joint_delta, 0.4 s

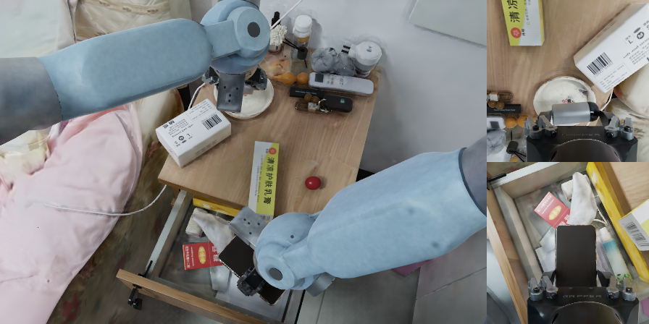R joints -112 -73 63 129 140 -17 27, 308 -66 -38, 13 11 -99, 75 -66 3, 69. L joints 128 82 -92 -71 14 -28 57, 653 -21 94, 42 0 -91, 10 99 5, 76. Camera 120 -25 791, 46 -2 -89, 0 -100 2

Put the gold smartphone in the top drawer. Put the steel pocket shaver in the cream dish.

R480518513496490489520459 L526519484546513485501460
